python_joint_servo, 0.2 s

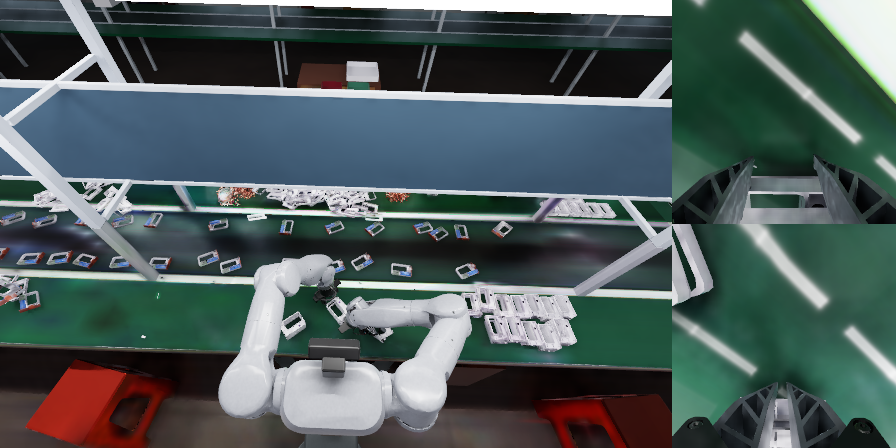R joints -19 -53 -25 -106 -71 -35 41, 326 -62 16, 17 14 -98, -66 75 0, 6. L joints -2 -92 65 -60 132 16 41, 422 23 14, -14 -12 -98, 67 -75 0, 42. Camera -98 0 1263, 62 1 -79, 3 -100 1
right.servo_j([-0.328, -0.921, -0.434, -1.855, -1.232, -0.604, 0.716])
right.gripper.move(0.006)
left.servo_j([-0.038, -1.612, 1.139, -1.048, 2.304, 0.276, 0.713])
left.gripper.move(0.042)

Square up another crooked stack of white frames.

right.servo_j([-0.327, -0.949, -0.424, -1.823, -1.219, -0.614, 0.709])
right.gripper.move(0.005)
left.servo_j([-0.064, -1.627, 1.133, -1.112, 2.302, 0.233, 0.684])
left.gripper.move(0.040)
